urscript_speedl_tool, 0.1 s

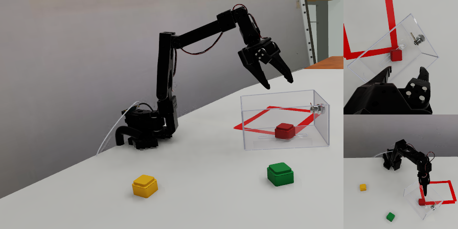R 192 148 628, 32 94 -7, 62 -27 -74, 47. Camera 270, -4 28 96, 99 14 0

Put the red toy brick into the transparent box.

halt
